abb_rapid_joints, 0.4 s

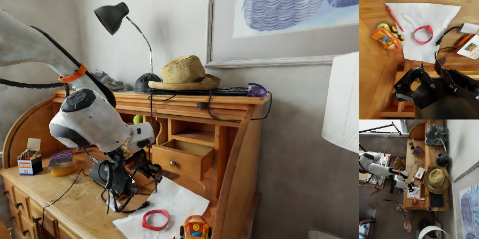R joints -73 30 51 -128 43 181 -80, 602 -268 165, 62 5 -78, -7 100 1, 43. Camera 238 -663 464, 77 61 -20, 62 -79 0
MoveAbsJ [-72.8,29.5,51.1,-127.8,42.8,181.2,-79.7], vmax, fine, tool0;
g_MoveTo 42.9;

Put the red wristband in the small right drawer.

MoveAbsJ [-62.1,29.5,41.5,-129.4,41.3,181.2,-77.4], vmax, fine, tool0;
g_MoveTo 42.5;
